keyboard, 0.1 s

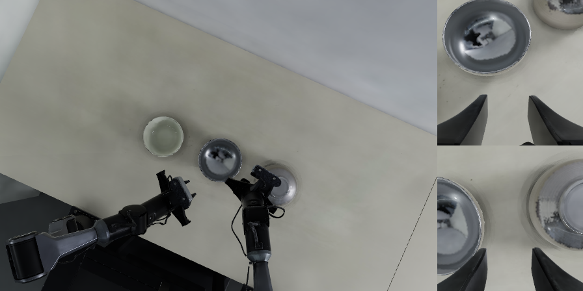R 91 1193 -80, 2 96 29, 83 15 -54, 38. L -90 1191 -90, 55 79 29, 46 1 -89, 35. Camera 1327, 0 100 3, 100 0 0

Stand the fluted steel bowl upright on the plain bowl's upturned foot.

R> a7 f6 w5 k1 L> a10 r3 w7 i1 q2 j1
